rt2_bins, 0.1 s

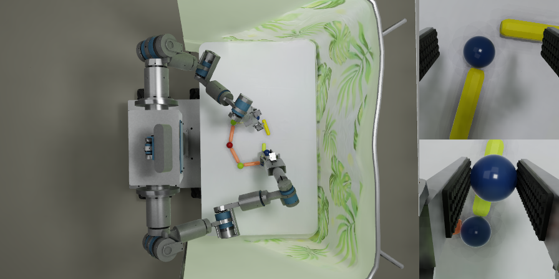R 493 -44 82, -4 34 -94, 99 14 1, 33. L 454 133 79, 41 4 -91, 42 -90 15, 73. Camera 163 26 1991, 2 0 -100, 100 -2 2

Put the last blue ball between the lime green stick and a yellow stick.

0 128 128 128 128 128 128 194 129 127 128 121 129 140 51
